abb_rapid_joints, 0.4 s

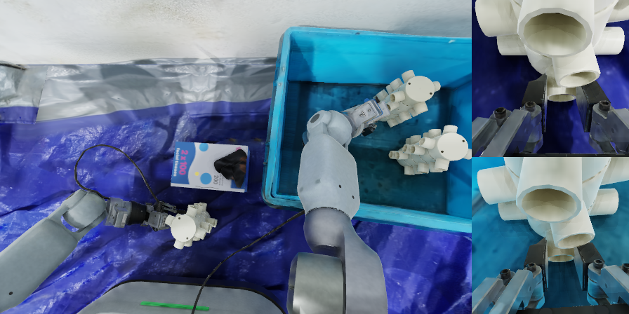R joints -31 78 30 20 45 6 36, 538 -545 16, 32 -65 -69, -90 -44 -1, 23. L joints 64 -61 8 -69 16 -19 53, 208 40 12, -12 -73 -67, -99 17 0, 22. Camera 305 -199 791, 13 11 -99, 2 -99 -11
T_ROB_R: MoveAbsJ [-31.4,78.1,29.9,20.4,45.0,6.2,36.1], vmax, fine, tool0;
T_ROB_R: g_MoveTo 22.6;
T_ROB_L: MoveAbsJ [64.0,-61.3,7.7,-68.5,16.3,-18.8,53.0], vmax, fine, tool0;
T_ROB_L: g_MoveTo 22.5;

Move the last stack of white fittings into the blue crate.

T_ROB_R: MoveAbsJ [-31.3,78.1,29.7,20.0,44.8,5.9,35.9], vmax, fine, tool0;
T_ROB_R: g_MoveTo 60.0;
T_ROB_L: MoveAbsJ [64.1,-61.4,7.8,-68.3,16.3,-19.0,52.8], vmax, fine, tool0;
T_ROB_L: g_MoveTo 60.2;
